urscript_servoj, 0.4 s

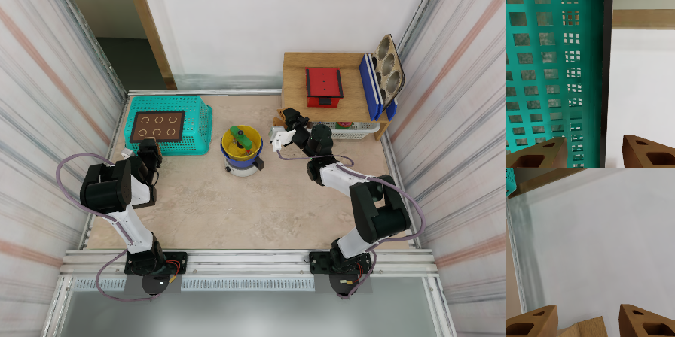R joints 19 89 42 50 -20 -70, 420 -104 251, 78 63 4, 18 -28 94, 33. L joints 11 105 22 76 11 -90, 417 353 104, 99 0 -12, 12 1 99, 30. Camera -168 -28 960, 48 1 -88, 0 -100 -1
servoj([0.3344, 1.5559, 0.7414, 0.8648, -0.3511, -1.2211]) # right
rq_move(165) # right
servoj([0.1903, 1.8284, 0.3888, 1.3303, 0.1878, -1.5626]) # left
rq_move(174) # left

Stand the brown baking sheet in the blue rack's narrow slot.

rq_move(168) # right
servoj([0.1707, 1.8615, 0.4304, 1.3382, 0.1507, -1.5634]) # left
rq_move(176) # left
